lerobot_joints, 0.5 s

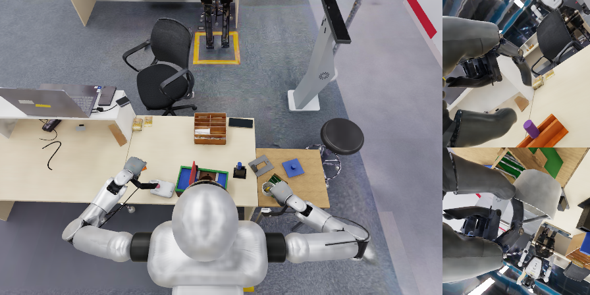R joints -15 -68 56 -109 50 -9 8, 315 -307 130, 33 -5 -94, 75 62 23, 1, tips 40 135 90, 40 141 113, 15 109 55, -1 115 59, -24 114 57. L joints -21 57 -34 -97 -55 -15 -2, 429 384 166, 36 26 -90, -86 47 -21, 37, tips 42 -118 95, 44 -152 129, 17 -105 64, 1 -110 63, -23 -110 63. Camera -118 -38 1402, 48 0 -88, 1 -100 0
{"right_j1.pos": -14.7, "right_j2.pos": -68.0, "right_j3.pos": 56.5, "right_j4.pos": -109.4, "right_j5.pos": 50.2, "right_j6.pos": -9.2, "right_j7.pos": 8.0, "right_grip.pos": 1, "right_thumb_x.pos": 40.4, "right_thumb_y.pos": 134.9, "right_thumb_z.pos": 90.4, "right_index_x.pos": 39.6, "right_index_y.pos": 140.6, "right_index_z.pos": 112.5, "right_middle_x.pos": 15.3, "right_middle_y.pos": 109.0, "right_middle_z.pos": 54.7, "right_ring_x.pos": -0.7, "right_ring_y.pos": 115.4, "right_ring_z.pos": 59.2, "right_little_x.pos": -24.4, "right_little_y.pos": 113.8, "right_little_z.pos": 57.3, "left_j1.pos": -21.2, "left_j2.pos": 56.5, "left_j3.pos": -34.4, "left_j4.pos": -97.3, "left_j5.pos": -54.7, "left_j6.pos": -15.3, "left_j7.pos": -2.1, "left_grip.pos": 41, "left_thumb_x.pos": 42.5, "left_thumb_y.pos": -118.1, "left_thumb_z.pos": 95.4, "left_index_x.pos": 44.5, "left_index_y.pos": -152.4, "left_index_z.pos": 129.2, "left_middle_x.pos": 16.8, "left_middle_y.pos": -105.1, "left_middle_z.pos": 63.9, "left_ring_x.pos": 1.1, "left_ring_y.pos": -109.8, "left_ring_z.pos": 63.3, "left_little_x.pos": -22.5, "left_little_y.pos": -109.9, "left_little_z.pos": 62.7}

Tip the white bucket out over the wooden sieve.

{"right_j1.pos": -11.8, "right_j2.pos": -72.6, "right_j3.pos": 55.5, "right_j4.pos": -110.0, "right_j5.pos": 45.5, "right_j6.pos": -12.1, "right_j7.pos": 11.4, "right_grip.pos": 0, "right_thumb_x.pos": 40.5, "right_thumb_y.pos": 134.7, "right_thumb_z.pos": 90.8, "right_index_x.pos": 39.6, "right_index_y.pos": 140.6, "right_index_z.pos": 112.5, "right_middle_x.pos": 15.3, "right_middle_y.pos": 109.0, "right_middle_z.pos": 54.7, "right_ring_x.pos": -0.7, "right_ring_y.pos": 115.4, "right_ring_z.pos": 59.2, "right_little_x.pos": -24.4, "right_little_y.pos": 113.9, "right_little_z.pos": 57.2, "left_j1.pos": -21.2, "left_j2.pos": 56.5, "left_j3.pos": -34.4, "left_j4.pos": -97.3, "left_j5.pos": -54.7, "left_j6.pos": -15.3, "left_j7.pos": -2.1, "left_grip.pos": 44, "left_thumb_x.pos": 42.3, "left_thumb_y.pos": -118.4, "left_thumb_z.pos": 94.8, "left_index_x.pos": 44.4, "left_index_y.pos": -151.9, "left_index_z.pos": 129.2, "left_middle_x.pos": 16.8, "left_middle_y.pos": -105.1, "left_middle_z.pos": 63.9, "left_ring_x.pos": 1.1, "left_ring_y.pos": -109.8, "left_ring_z.pos": 63.2, "left_little_x.pos": -22.5, "left_little_y.pos": -110.0, "left_little_z.pos": 62.6}
